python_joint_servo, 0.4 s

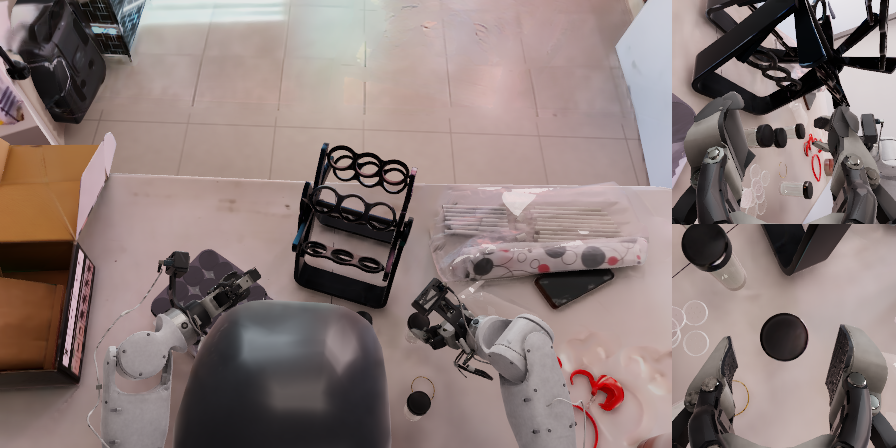R joints -85 -50 91 -109 -41 -38 60, 417 -240 134, 45 55 -70, 77 -64 0, 72. L joints 91 -89 -95 -114 22 3 -53, 452 120 231, 72 -65 -22, -13 -45 88, 60. Camera 18 -44 1241, 49 0 -87, 3 -100 2
right.servo_j([-1.480, -0.865, 1.581, -1.895, -0.718, -0.657, 1.052])
right.gripper.move(0.072)
left.servo_j([1.582, -1.549, -1.654, -1.993, 0.388, 0.054, -0.933])
left.gripper.move(0.060)

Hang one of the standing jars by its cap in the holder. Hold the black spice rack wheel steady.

right.servo_j([-1.478, -0.838, 1.563, -1.893, -0.711, -0.644, 1.031])
left.servo_j([1.444, -1.619, -1.671, -1.798, 0.218, 0.113, -0.999])
